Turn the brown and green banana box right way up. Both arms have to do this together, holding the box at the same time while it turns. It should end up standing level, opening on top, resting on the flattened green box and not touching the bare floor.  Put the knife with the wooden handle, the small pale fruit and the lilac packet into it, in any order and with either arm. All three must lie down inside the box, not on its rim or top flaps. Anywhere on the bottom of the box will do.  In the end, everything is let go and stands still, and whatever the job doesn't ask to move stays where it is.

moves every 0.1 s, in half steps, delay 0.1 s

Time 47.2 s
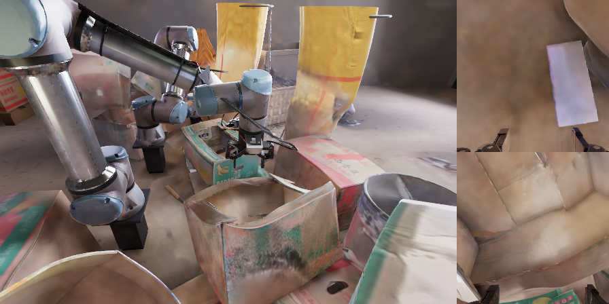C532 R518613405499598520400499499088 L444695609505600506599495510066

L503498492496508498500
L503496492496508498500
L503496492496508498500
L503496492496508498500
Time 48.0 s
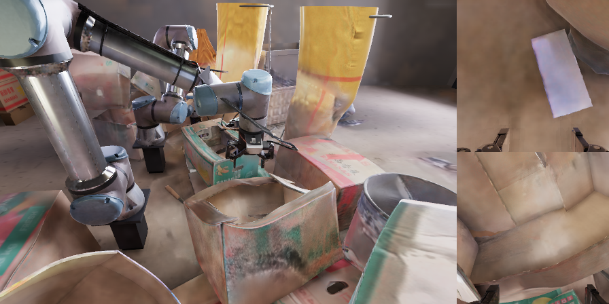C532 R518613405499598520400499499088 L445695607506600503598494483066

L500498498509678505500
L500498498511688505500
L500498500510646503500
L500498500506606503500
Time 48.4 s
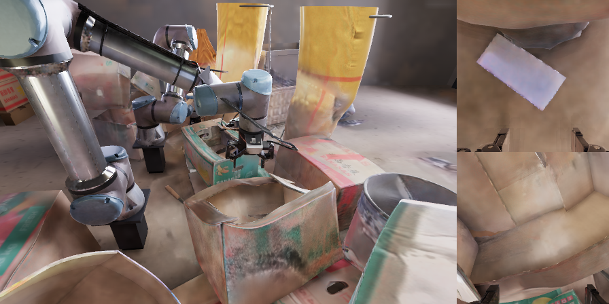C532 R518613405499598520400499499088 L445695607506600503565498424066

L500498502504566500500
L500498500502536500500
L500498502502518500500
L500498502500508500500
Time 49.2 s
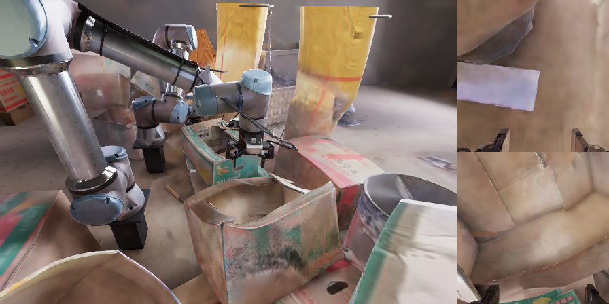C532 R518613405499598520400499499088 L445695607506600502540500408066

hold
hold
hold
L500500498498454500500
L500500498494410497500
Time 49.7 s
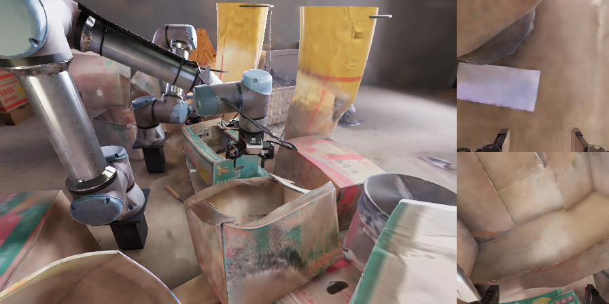C532 R518613405499598520400499499088 L445694607507600502541499409066

L500500500492370497508
L500500498490344497508
L500502498488330497512
L500502498489322495512
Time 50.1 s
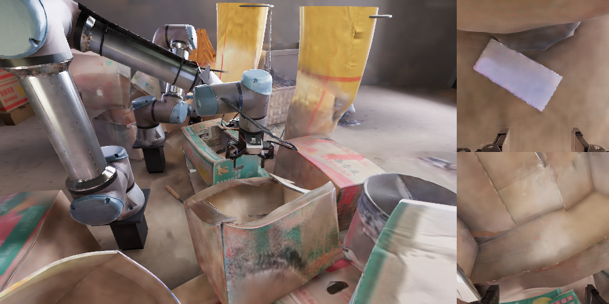C532 R518613405499598520400499499088 L445694608507600503583496444074

L505504507497362496505
L510504515504402499500
L515506522512442501500
L519508529516470504500
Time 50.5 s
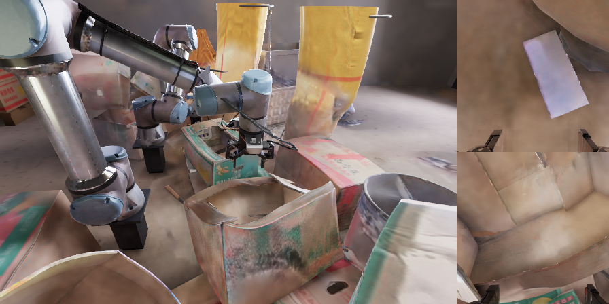C532 R518613405499598520400499499088 L446694609506600505600494495078

L522508531520486504500
L522508533520492504500
L522508533522496505500
L522508533521496507500
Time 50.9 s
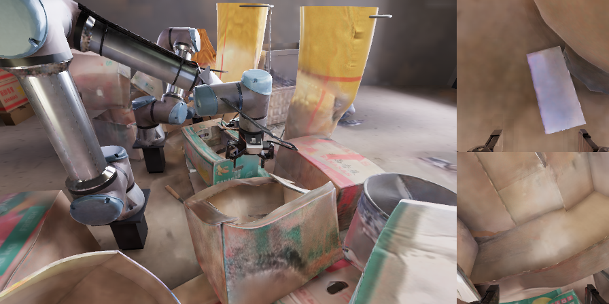C532 R518613405499598520400499499088 L448695613504599513600496501078

L522508533521498507500
L522508533521498507500
L520512531519498506500
L519516529518500504500
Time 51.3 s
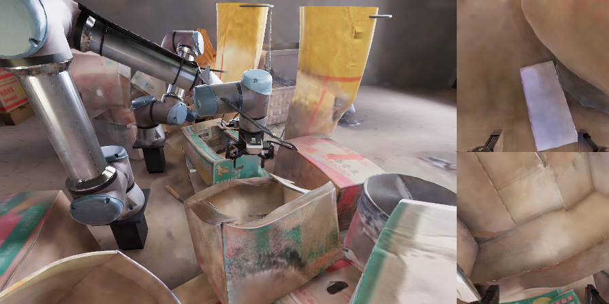C532 R518613405499598520400499499088 L451696617501597522600499502078

L514522520512500503500
L508526513508500503500
L505528507
L502526502
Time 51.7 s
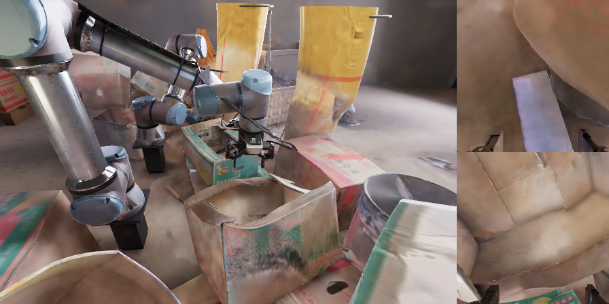C532 R518613405499598520400499499088 L453698620500596527600500502078

L502522500
L500518498
L496512498500502500500
L493508495498504500500
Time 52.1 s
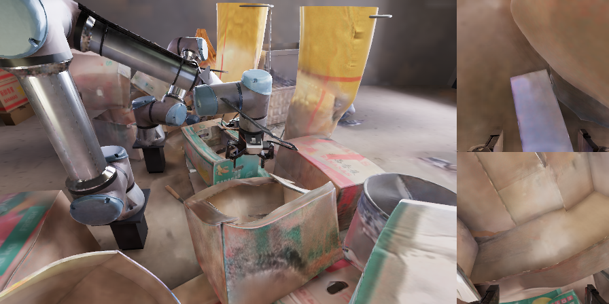C532 R518613405499598520400499499088 L453701620499596528600500503078

L487506494496506500500
L485504494496508500500
L485504494496508501500
L485504494496508501500
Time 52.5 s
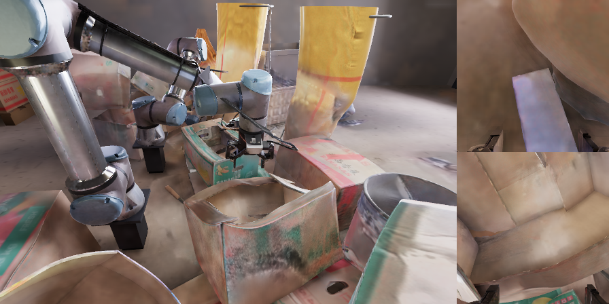C532 R518613405499598520400499499088 L452701620500596527600500500078

L485502494496508501500
L485502494496508501500
L487502494496506500500
L487500494496506500500
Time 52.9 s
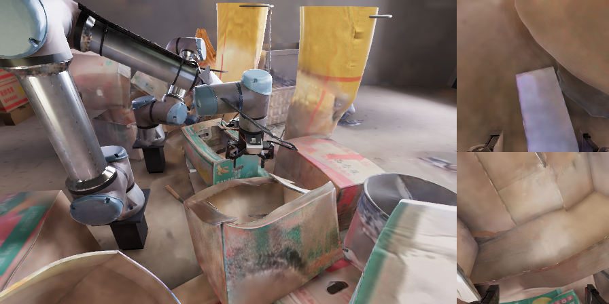C532 R518613405499598520400499499088 L450701619501597525600500497078

L489500495496506500500
L489500495496506500500
L491500495496506500500
L491500495498506502500
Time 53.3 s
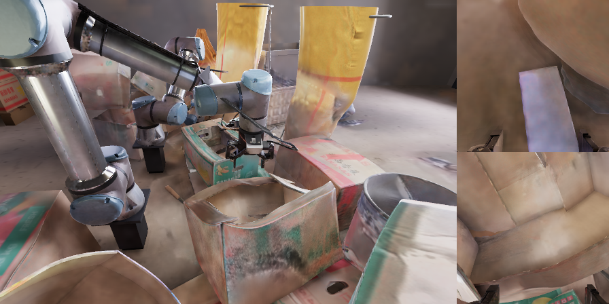C532 R518613405499598520400499499088 L449701619501597523600500495078

L490500497
L492502497498504502500
L490502497
L490502497498504500500
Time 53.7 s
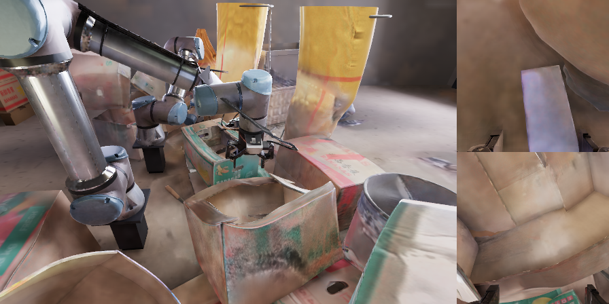C532 R518613405499598520400499499088 L448702619501597523600500494078

L491500495
L493500495498506500500
L493500495
L492500497
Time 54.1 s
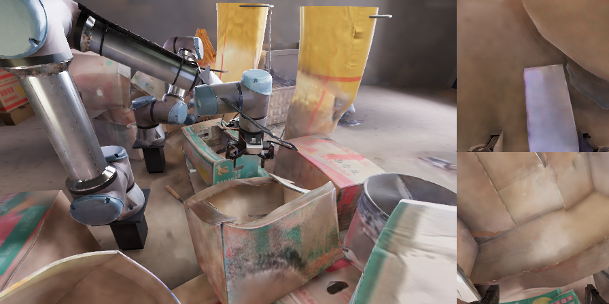C532 R518613405499598520400499499088 L447702618502598522600500492078

L492500497498504500500
L494500497
L494500497
L496500498
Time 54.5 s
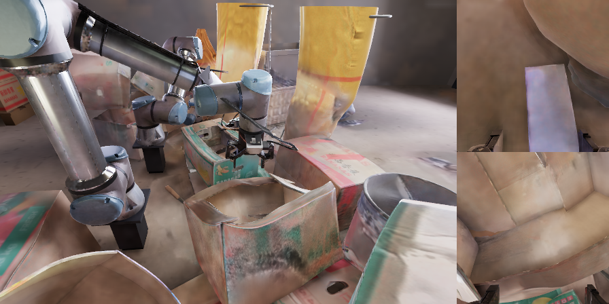C532 R518613405499598520400499499088 L446702618502598521600500491078

hold
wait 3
L506494501498496502500
L512488503496490501500
L519486508496484501490
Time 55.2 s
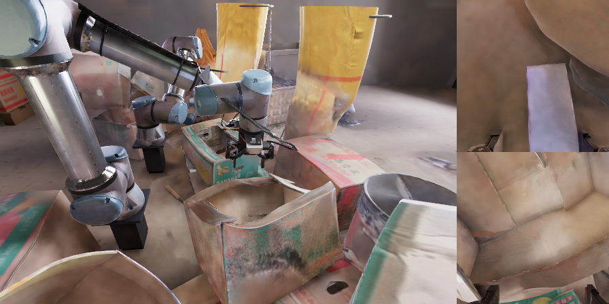C532 R518613405499598520400499499088 L446701618502598520600500491078

L523486513496478501490
L519492510498482500484
L513498508498486500484
L507500505500492500481
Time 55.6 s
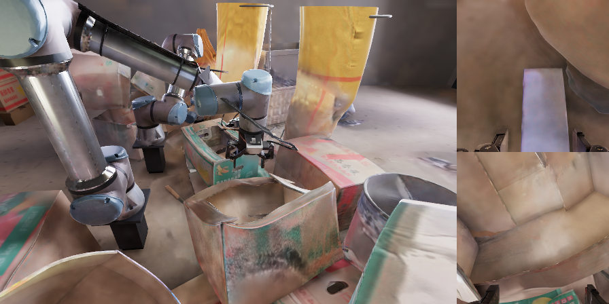C532 R518613405499598520400499499088 L448700619500598519600500499068

L503502504500496500482
L502502502500498500473
L502502502500500500473
L502502502500500500483
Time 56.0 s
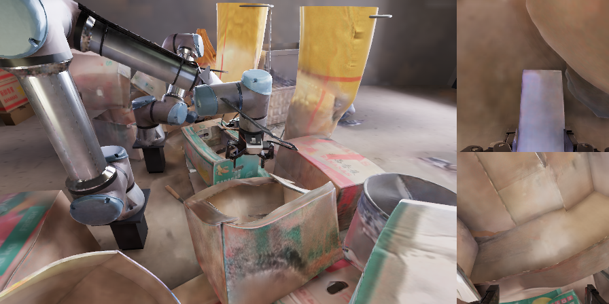C532 R518613405499598520400499499088 L448700619500598519600500501050

L502502502500500500484
L502502500500500500488
L502502500500500500488
L500498500500500500488
L500496500
L497490490
L496484481
L495480473
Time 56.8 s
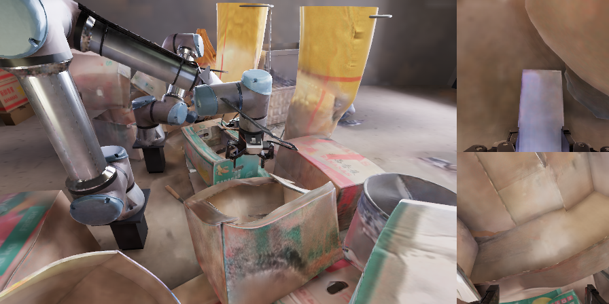C532 R518613405499598520400499499088 L448700619500598519600500500046

L494480471
L493482473
L495484473
L495486475
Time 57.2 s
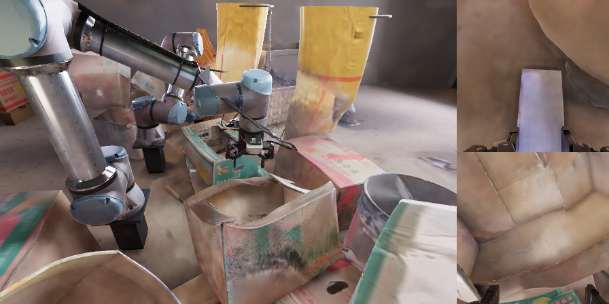C532 R518613405499598520400499499088 L448697615500598519600500500046

L495486477
L497488479
L496490481
L496490483
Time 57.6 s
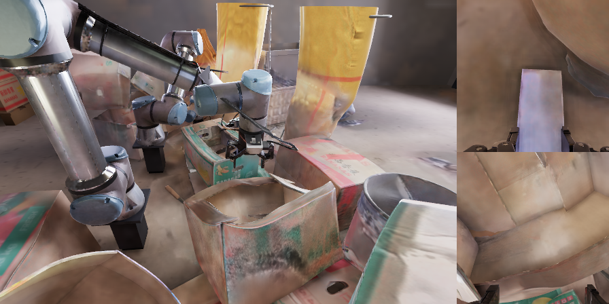C532 R518613405499598520400499499088 L447696613500598519600500500046

L496492483
L498492486
L498492488
L498492488
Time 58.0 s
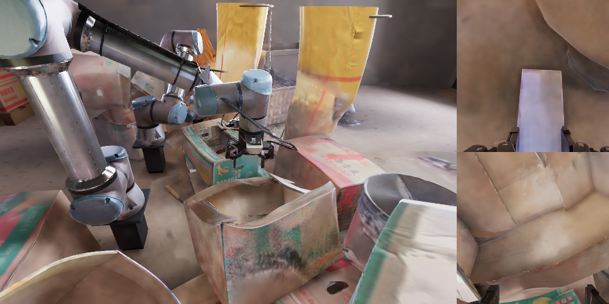C532 R518613405499598520400499499088 L447695611500598519600500500046

L499494490
L499494490
L499494492
L499494492
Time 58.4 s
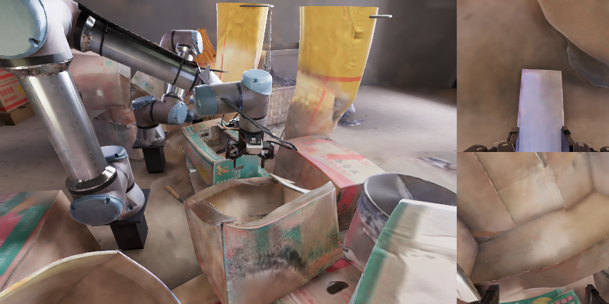C532 R518613405499598520400499499088 L446695610500598519600500500046

L499494494
L499494494
L499494494
L499496492
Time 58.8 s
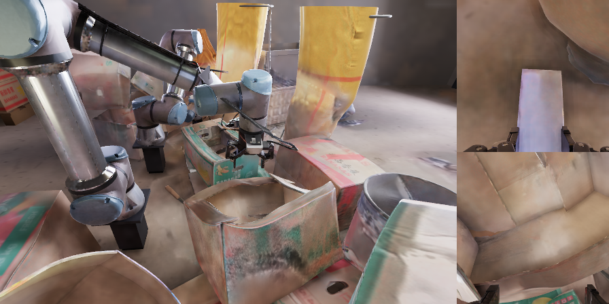C532 R518613405499598520400499499088 L446694609500598519600500500046

L499496492
L499496492
L499494492
L499494494
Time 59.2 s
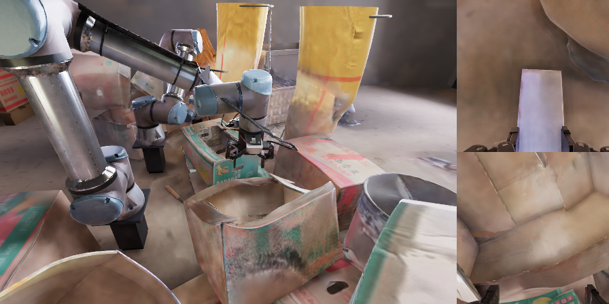C532 R518613405499598520400499499088 L446694608500598519600500500046

L499496494
L499496496
hold
hold
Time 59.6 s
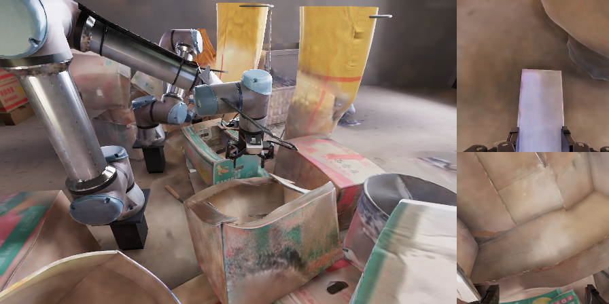C532 R518613405499598520400499499088 L446694607500598519600500500046

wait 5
L502496502
L503484504
L507464507498504500490
L511438507498506500490
L515412506496510500490
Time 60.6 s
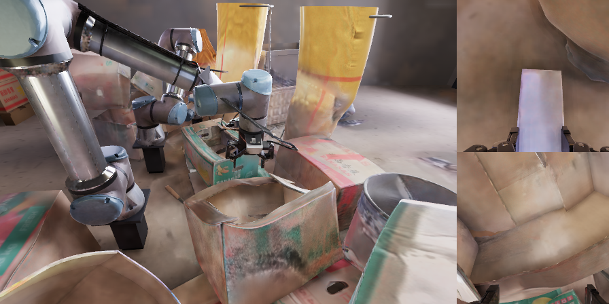C532 R518613405499598520400499499088 L446690608500598519600500500046

L520386500496512500490
L521366491494514499490
L521348478494516501490
L519336464494518501490
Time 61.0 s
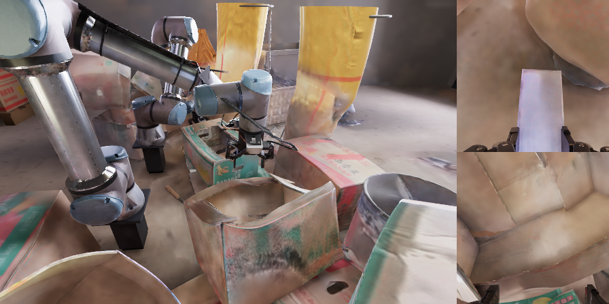C532 R518613405499598520400499499088 L449676608501599517600500495046

L515328445492520499490
L509326429492520499490
L505330412492520499490
L498340399492520499490
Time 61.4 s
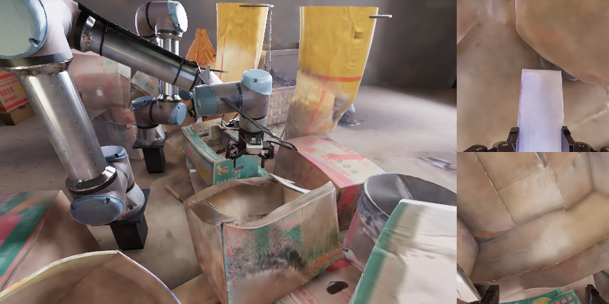C532 R518613405499598520400499499088 L450655602503599514599499487046

L495354391494518499490
L492370388494516499490
L490390390494516499490
L489410398494514499490
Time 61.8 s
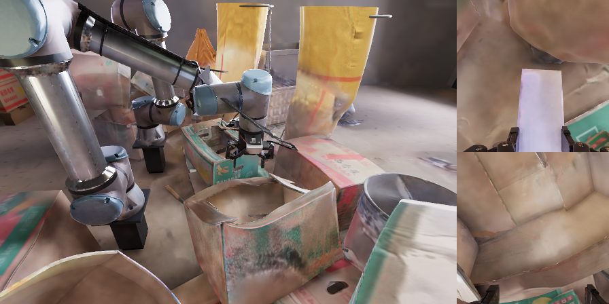C532 R518613405499598520400499499088 L450638589504599512598499480046

L489432412496512500490
L490452434496508500490
L493472457
L497484473
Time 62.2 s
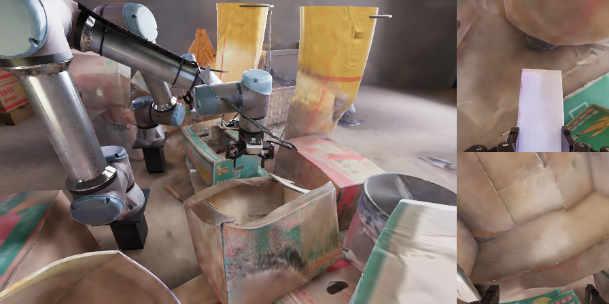C532 R518613405499598520400499499088 L448630580505599510597498476046

L498494486
L499498492
L500500496
hold
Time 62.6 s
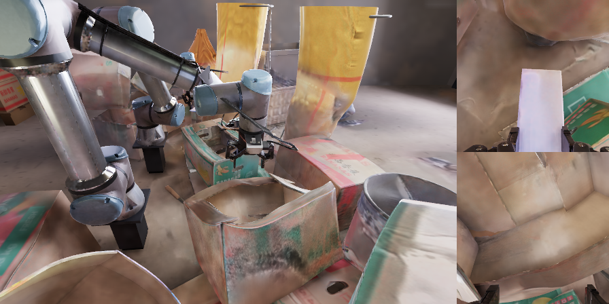C532 R518613405499598520400499499088 L448629578505599509597498476046

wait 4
L507500495
L523500481500504500490
L546500457498506500490
L571502430496510500490
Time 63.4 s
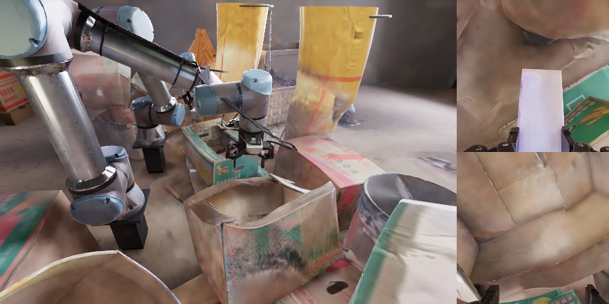C532 R518613405499598520400499499088 L450629576505600509597498474046

L593502399494514501490
L610504364492518501490
L616504333492522503490
L613504304492524503490
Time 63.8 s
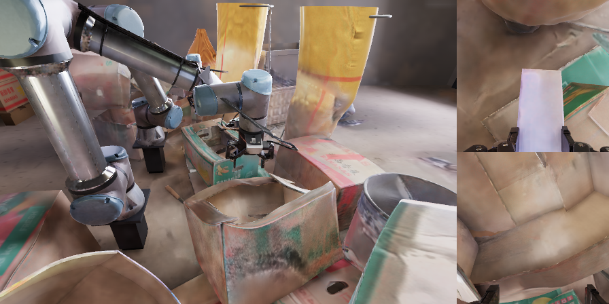C532 R518613405499598520400499499088 L461630563505600505595497468046

L603506285493524505490
L587506273493524505490
L565506272495524507490
L543506282495522507490
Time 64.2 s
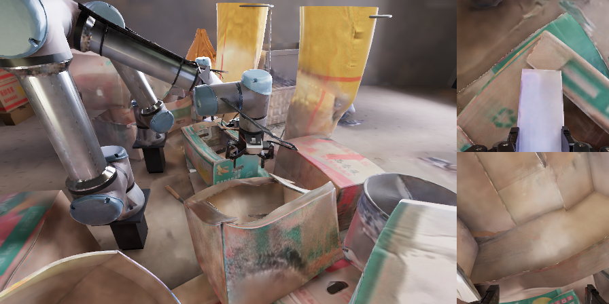C532 R518613405499598520400499499088 L474631537503600501591497459046

L525506302497520508490
L511506334499516506490
L503504375500512504490
L500502421500508502490
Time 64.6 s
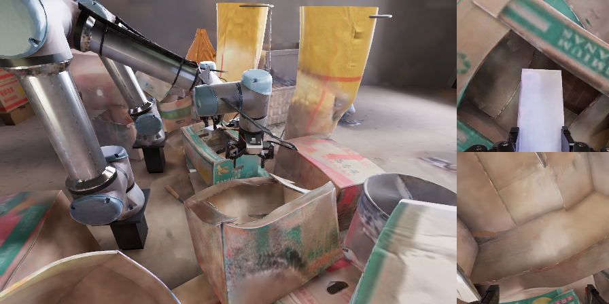C532 R518613405499598520400499499088 L477631514500600500587500451045

L499500456
L501500478
L501498490
L500498496
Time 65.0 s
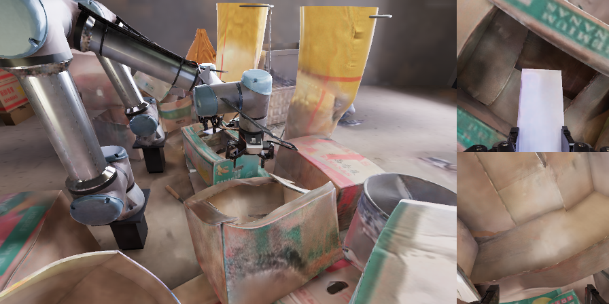C532 R518613405499598520400499499088 L476632509500600500586500450045

hold
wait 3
L506506503500498500490
L515528508502492500490
L529558514504484502490
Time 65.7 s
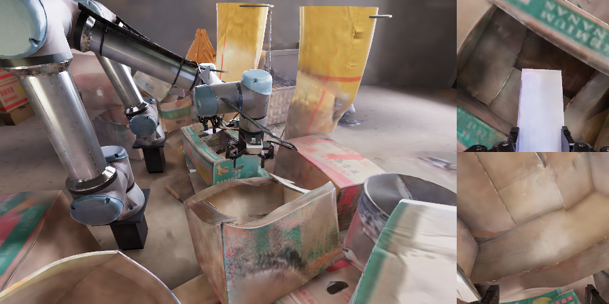C532 R518613405499598520400499499088 L477632509500600500587500450045

L540596517506474503490
L544634520505466505490
L542664521507458505490
L532684518508454503490
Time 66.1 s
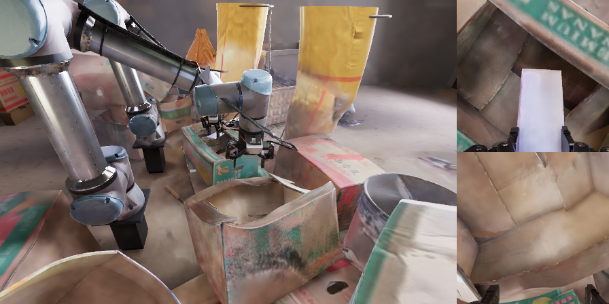C532 R518613405499598520400499499088 L482643511499600502592502460045

L518694516510452503490
L503692510510452503490
L489678507510456503490
L479652503508462503490
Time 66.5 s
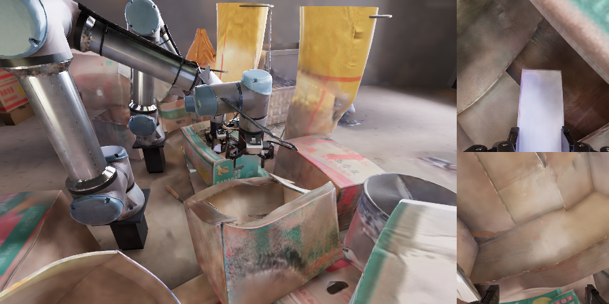C532 R518613405499598520400499499088 L485666513497600505598504479045

L478614501506472501490
L482574500504482500490
L486544500502490500490
L490522499
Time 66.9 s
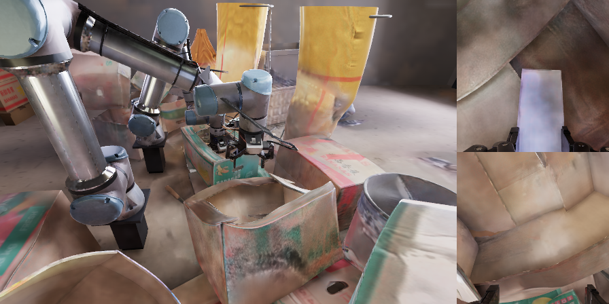C532 R518613405499598520400499499088 L483679513496600507599504491045

L494512499
L494506499
L496504500
L496502500
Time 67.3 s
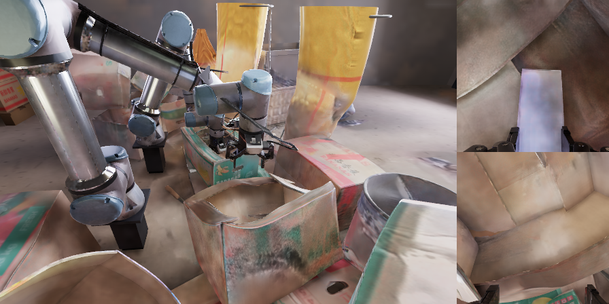C532 R518613405499598520400499499088 L483680513496600507600504492045

hold
hold
hold
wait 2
L500498500500500500515
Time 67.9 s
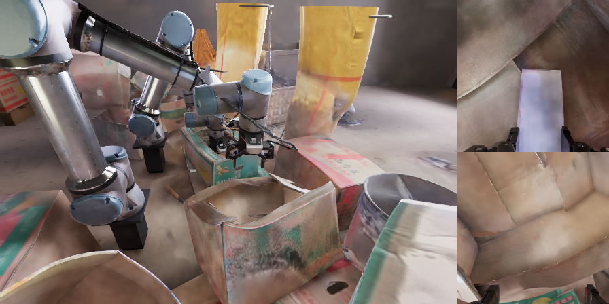C532 R518613405499598520400499499088 L482680513496600507600505492045

L500498500500500500515
L500498500500500500515
L502498500500500500515
L502498500500500500506
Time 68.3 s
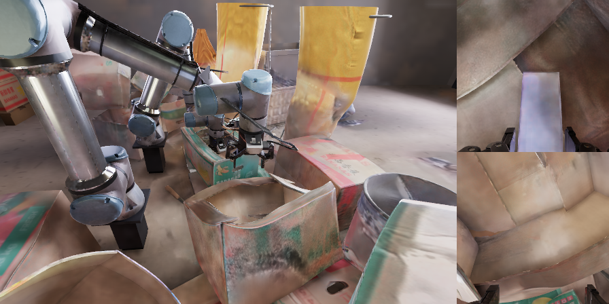C532 R518613405499598520400499499088 L482680513496600507600505492060

hold
hold
hold
hold
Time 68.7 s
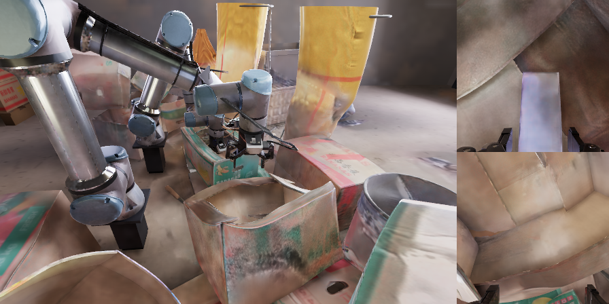C532 R518613405499598520400499499088 L482680513496600507600505492060

hold
L502494500
L504474500500502500500
L508444501498504500500
L510410501496508498500
L508378499494510497500
L500352496492512497500
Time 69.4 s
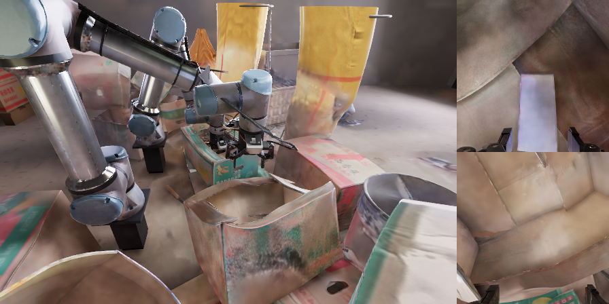C532 R518613405499598520400499499088 L484672513496600506599504489060

L489334493490512497500
L475328489490514497500
L464332485491512495500
L456346484493512495500
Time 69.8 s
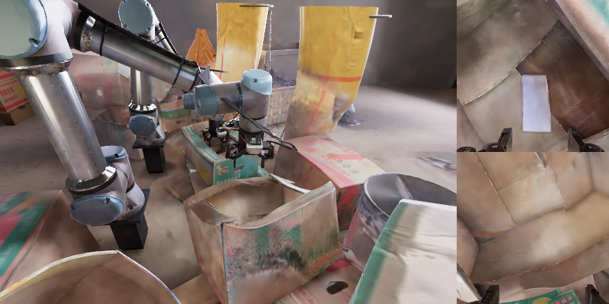C532 R518613405499598520400499499088 L482653512498600503599503484060

L454370484493510495500
L462404485494508497500
L471438490496506498500
L483464494
